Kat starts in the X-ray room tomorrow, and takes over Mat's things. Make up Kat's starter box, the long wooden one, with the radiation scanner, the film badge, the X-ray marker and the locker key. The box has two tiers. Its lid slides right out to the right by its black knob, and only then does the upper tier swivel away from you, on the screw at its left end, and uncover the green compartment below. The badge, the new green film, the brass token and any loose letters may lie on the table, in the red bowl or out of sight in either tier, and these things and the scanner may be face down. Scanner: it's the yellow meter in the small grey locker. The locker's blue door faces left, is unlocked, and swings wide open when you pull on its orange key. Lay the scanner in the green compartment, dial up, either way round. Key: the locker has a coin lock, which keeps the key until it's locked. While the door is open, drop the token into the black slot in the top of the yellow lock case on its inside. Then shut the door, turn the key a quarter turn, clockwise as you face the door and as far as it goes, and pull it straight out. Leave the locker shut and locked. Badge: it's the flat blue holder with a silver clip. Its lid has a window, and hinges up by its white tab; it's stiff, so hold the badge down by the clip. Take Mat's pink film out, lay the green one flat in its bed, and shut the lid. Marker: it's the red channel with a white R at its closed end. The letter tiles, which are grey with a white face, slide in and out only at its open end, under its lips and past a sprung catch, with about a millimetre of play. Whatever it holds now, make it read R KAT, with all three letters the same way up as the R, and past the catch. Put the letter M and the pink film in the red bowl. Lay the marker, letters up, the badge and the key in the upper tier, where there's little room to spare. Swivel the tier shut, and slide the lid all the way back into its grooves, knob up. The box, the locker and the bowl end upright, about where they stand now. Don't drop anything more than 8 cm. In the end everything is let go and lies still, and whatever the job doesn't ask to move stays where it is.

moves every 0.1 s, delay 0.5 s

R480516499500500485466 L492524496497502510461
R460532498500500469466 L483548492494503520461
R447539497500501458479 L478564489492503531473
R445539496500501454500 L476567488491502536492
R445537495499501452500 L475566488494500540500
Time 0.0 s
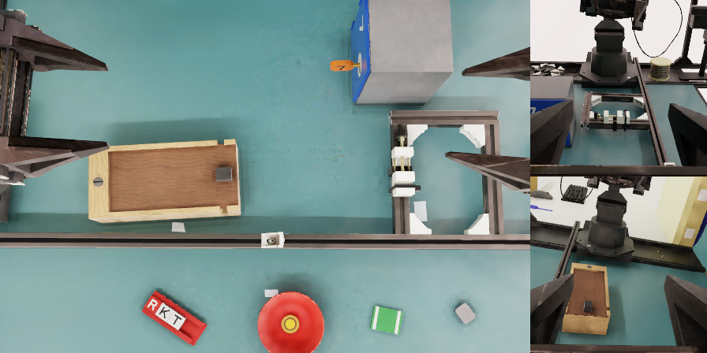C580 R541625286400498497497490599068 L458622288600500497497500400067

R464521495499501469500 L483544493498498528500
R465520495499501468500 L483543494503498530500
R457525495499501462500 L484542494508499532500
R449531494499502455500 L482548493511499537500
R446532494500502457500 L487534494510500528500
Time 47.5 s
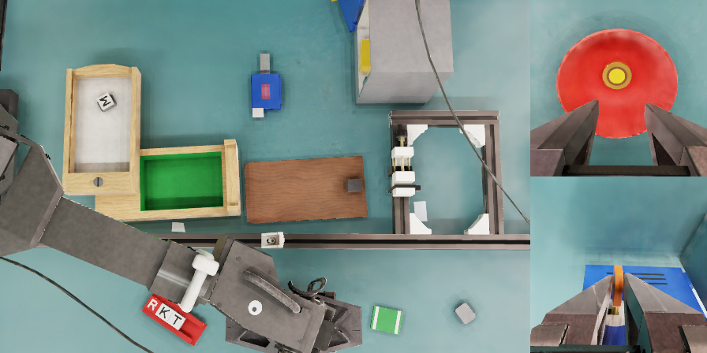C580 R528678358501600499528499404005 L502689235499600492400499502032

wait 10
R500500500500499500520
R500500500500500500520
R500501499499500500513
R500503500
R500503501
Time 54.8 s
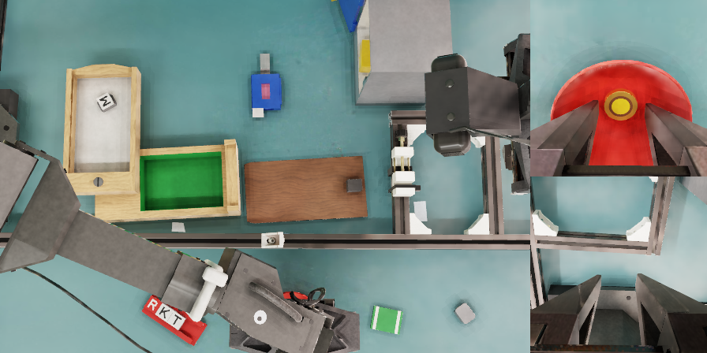C580 R560655289500600501501499600024 L502697232499600492400499502032

hold
hold
hold
hold
hold
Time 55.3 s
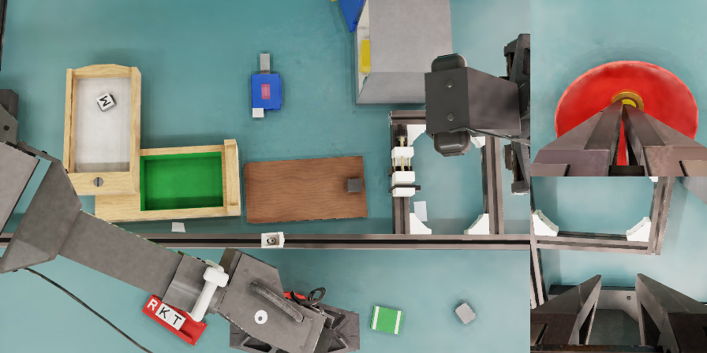C580 R560655289500600501501499600024 L502697232499600492400499502000

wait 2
L499493501
L499485502
L500474505500500500533
L501464506499500500533
L504466503499500498524
L507472502498500496506
L508479502498500496500
L509481501498500496500
L508483502498500496500
L508483502498500496500
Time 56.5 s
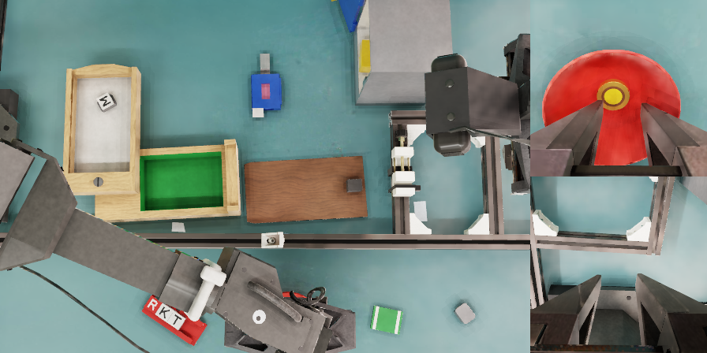C580 R560655289500600501501499600024 L500693234495600494400495502031

L507487501499499497500
L505491500
L502496499
L501498499
L501498500
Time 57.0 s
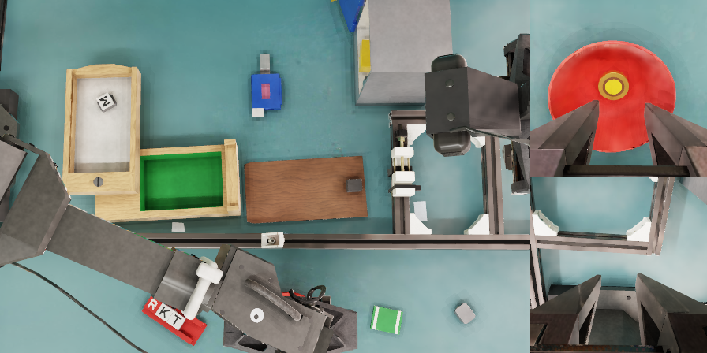C580 R560655289500600501501499600024 L501690234497600493400497503032

hold
hold
hold
L498506498
L498510497
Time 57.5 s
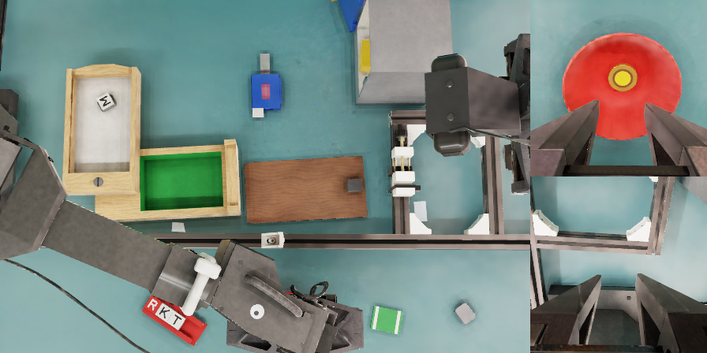C580 R560655289500600501501499600024 L502688234498600493400498502032

L496513497
L494516497
L493518498
L493518498
L492520497501501503500
L493522498501501503500
L491523498501501504500
